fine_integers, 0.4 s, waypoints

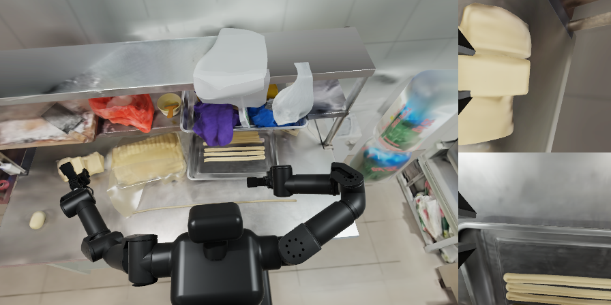R 421 -264 108, 50 -2 -87, 87 0 50, 27. L 526 708 95, 75 38 -54, 45 -89 0, 35. Camera -159 -40 1373, 51 -2 -86, -6 -100 -1
42145,-26424,10815,19282,19199,4955,2674,52596,70754,9513,-25048,-5949,-13712,3531

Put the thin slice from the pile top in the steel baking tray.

42146,-26414,10821,19296,19208,4929,2732,52686,71079,9822,-24945,-5948,-13761,2843
